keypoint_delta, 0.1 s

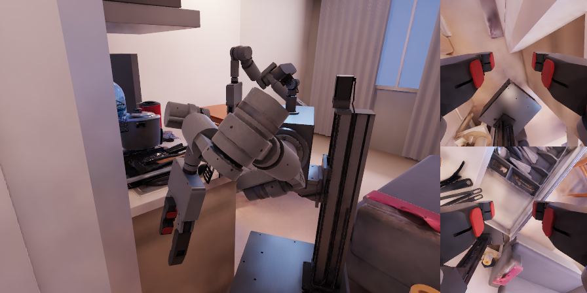R 85 461 1527, 1 100 1, 34 -1 94, 106. L -165 603 709, -27 96 7, -35 -17 92, 106. Base. Head -13 40. Camera 753, 0 34 94, 100 0 0

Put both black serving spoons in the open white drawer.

R488503482486498503515501491 L500500500500500500500500500 B500500500
